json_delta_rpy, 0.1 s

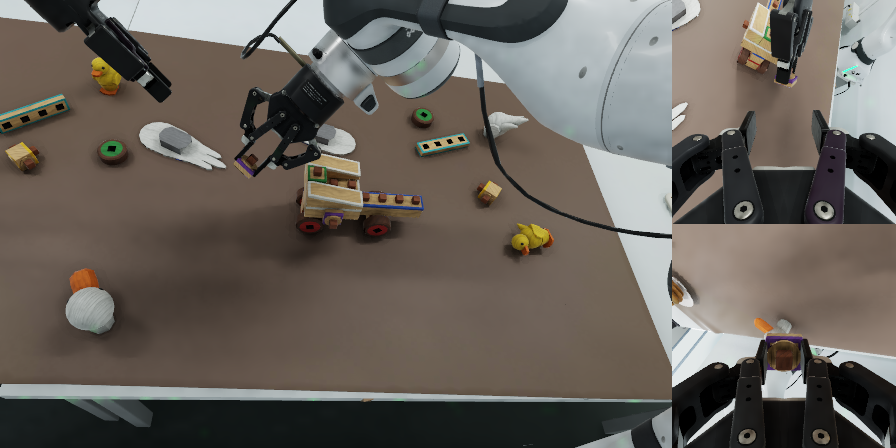R 435 47 189, -37 61 -70, -45 -78 -43, 31. L 467 165 284, -24 -69 -68, -83 -21 51, 54. Camera 8 11 714, 52 -15 -84, -2 -99 16

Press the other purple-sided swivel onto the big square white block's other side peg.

{"right": {"position": {"x": 0.0, "y": 12.0, "z": -6.5}, "rotation": {"roll": 1.3, "pitch": -0.7, "yaw": 1.0}, "grip": 0.00}, "left": {"position": {"x": 0.1, "y": 0.1, "z": -15.7}, "rotation": {"roll": -1.2, "pitch": -0.5, "yaw": -0.7}}}
